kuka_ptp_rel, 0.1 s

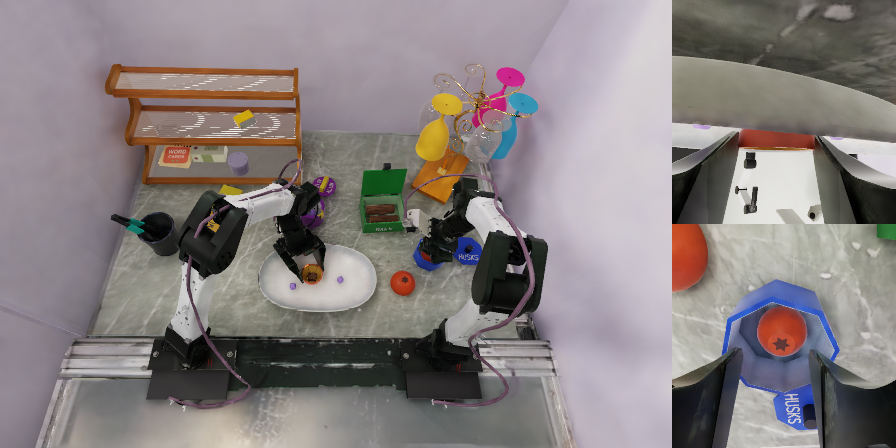R joints -8 95 61 -57 -22 -90, 278 -312 53, 3 37 -93, 99 -14 -2, 52. L joints -36 122 85 -64 22 -66, 217 29 35, -38 -23 -90, 54 -84 -2, 57. Camera -156 5 976, 48 -4 -87, 0 -100 5

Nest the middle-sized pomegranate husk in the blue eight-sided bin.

R: PTP_REL {A1 0.03, A2 -0.47, A3 2.21, A4 -2.46, A5 -0.06, A6 0.03}
R: GRIP(52.2)
L: PTP_REL {A1 -0.18, A2 -0.81, A3 1.64, A4 -2.89, A5 -0.29, A6 0.18}
L: GRIP(45.3)
